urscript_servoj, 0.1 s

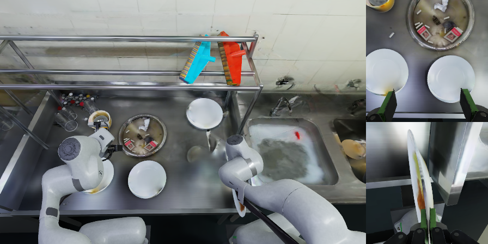R joints 19 -34 -2 -164 -13 111 20, 247 -278 195, -22 -27 -94, 10 -96 25, 5. L joints 6 -62 6 -160 1 125 9, 346 370 395, 46 0 -89, 4 -100 3, 88. Camera -97 35 1250, 57 -1 -82, -1 -100 0
servoj([0.3270, -0.5990, -0.0399, -2.8570, -0.2281, 1.9420, 0.3535]) # right
rq_move(240) # right
servoj([0.1109, -1.0839, 0.1098, -2.7946, 0.0102, 2.1775, 0.1490]) # left
rq_move(0) # left

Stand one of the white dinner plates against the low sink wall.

servoj([0.3097, -0.6258, -0.0220, -2.8354, -0.2452, 1.9018, 0.3899]) # right
rq_move(255) # right
